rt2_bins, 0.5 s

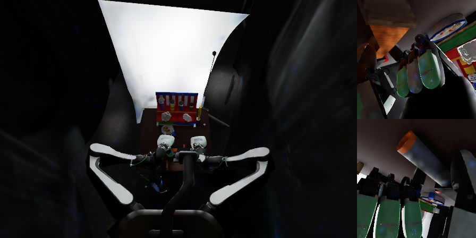R 359 -127 16, 3 60 -80, -100 7 1, 41, tips 46 105 69, 47 39 74, 21 76 6, 35 74 -11, 48 72 -25. L 366 10 23, -2 -65 -76, 100 -4 1, 21, tips 31 -94 72, 31 -46 74, 20 -73 13, 36 -71 1, 49 -73 -16. Camera -101 -20 1123, 54 0 -84, 0 -100 1

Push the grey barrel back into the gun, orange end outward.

0 128 128 129 128 127 129 124 128 128 128 128 128 128 128 128 128 128 128 128 128 128 128 128 128 128 128 128 128 255 128 128 128 128 128 128 128 128 128 128 128 128 128 128 128
